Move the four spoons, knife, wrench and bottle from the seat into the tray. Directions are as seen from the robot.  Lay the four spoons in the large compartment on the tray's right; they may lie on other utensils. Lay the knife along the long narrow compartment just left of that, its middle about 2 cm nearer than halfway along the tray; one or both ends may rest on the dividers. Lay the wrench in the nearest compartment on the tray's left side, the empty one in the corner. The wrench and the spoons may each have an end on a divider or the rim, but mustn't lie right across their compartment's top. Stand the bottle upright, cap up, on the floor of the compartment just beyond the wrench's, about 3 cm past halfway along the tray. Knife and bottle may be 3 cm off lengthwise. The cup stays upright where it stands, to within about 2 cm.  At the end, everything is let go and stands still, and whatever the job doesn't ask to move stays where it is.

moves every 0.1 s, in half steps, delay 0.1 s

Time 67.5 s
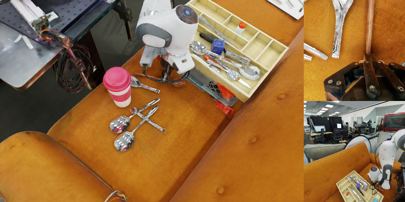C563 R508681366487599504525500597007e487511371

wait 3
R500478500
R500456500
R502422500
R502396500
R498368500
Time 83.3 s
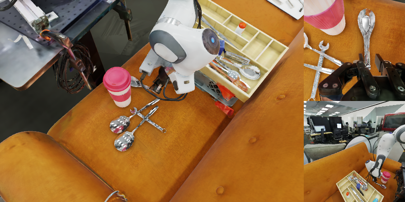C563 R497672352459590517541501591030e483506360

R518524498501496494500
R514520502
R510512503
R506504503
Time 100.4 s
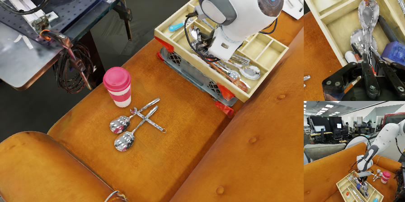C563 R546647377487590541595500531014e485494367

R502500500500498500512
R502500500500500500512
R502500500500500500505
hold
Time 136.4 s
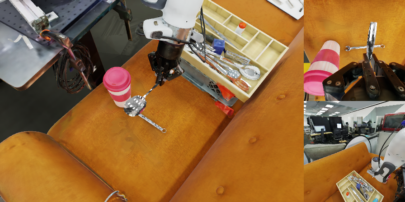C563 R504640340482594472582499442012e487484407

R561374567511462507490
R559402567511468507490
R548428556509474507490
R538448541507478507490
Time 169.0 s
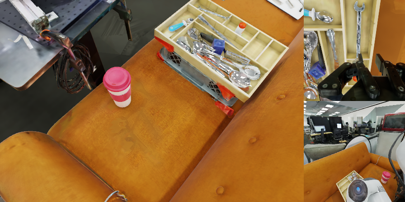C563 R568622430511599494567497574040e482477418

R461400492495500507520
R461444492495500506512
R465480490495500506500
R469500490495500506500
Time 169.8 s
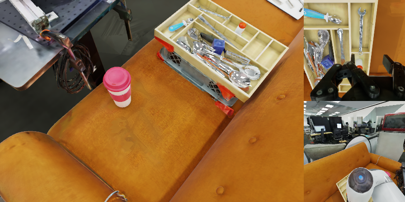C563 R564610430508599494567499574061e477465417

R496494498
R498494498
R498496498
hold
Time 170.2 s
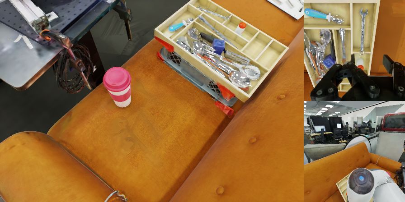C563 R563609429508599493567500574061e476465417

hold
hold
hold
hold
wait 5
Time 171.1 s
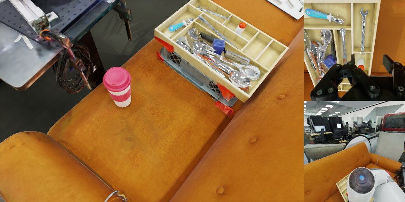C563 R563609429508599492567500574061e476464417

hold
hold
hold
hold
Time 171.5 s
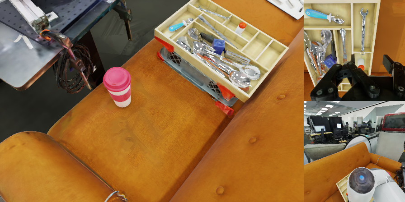C563 R563609429508599492567500574061e476464417

hold
hold
hold
hold
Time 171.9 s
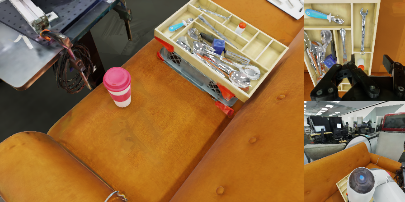C563 R563609429508599492567500574061e476464417

hold
hold
hold
hold
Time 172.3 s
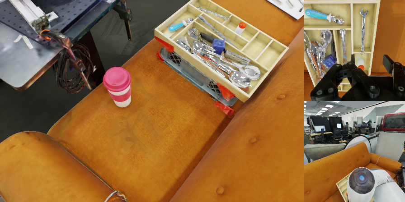C563 R563609429508599493567500574061e476464417

done
